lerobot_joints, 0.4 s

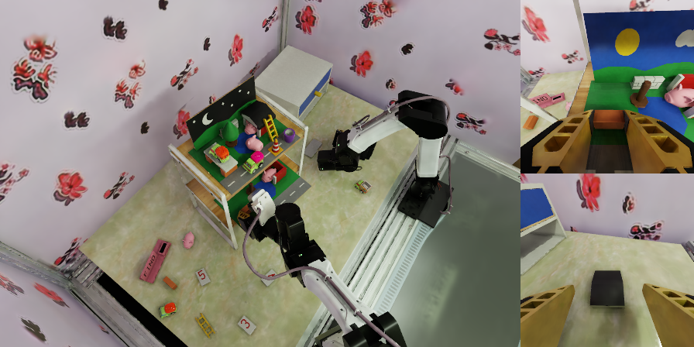R joints 25 108 51 -54 66 114, 277 -346 63, 24 -89 -38, -97 -26 1, 85. L joints -31 75 40 12 -19 -6, 375 154 194, 92 -15 -37, -17 -99 -2, 38. Camera 119 448 1024, 31 -42 -86, -81 -59 0
{"right_j1.pos": 24.7, "right_j2.pos": 108.5, "right_j3.pos": 51.1, "right_j4.pos": -54.2, "right_j5.pos": 66.5, "right_j6.pos": 113.5, "right_grip.pos": 92, "left_j1.pos": -30.6, "left_j2.pos": 74.6, "left_j3.pos": 40.0, "left_j4.pos": 12.4, "left_j5.pos": -18.5, "left_j6.pos": -6.3, "left_grip.pos": 41}

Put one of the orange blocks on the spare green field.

{"right_j1.pos": 24.7, "right_j2.pos": 108.5, "right_j3.pos": 51.1, "right_j4.pos": -54.2, "right_j5.pos": 66.5, "right_j6.pos": 113.5, "right_grip.pos": 93, "left_j1.pos": -30.5, "left_j2.pos": 74.4, "left_j3.pos": 40.4, "left_j4.pos": 13.7, "left_j5.pos": -18.3, "left_j6.pos": -6.5, "left_grip.pos": 33}
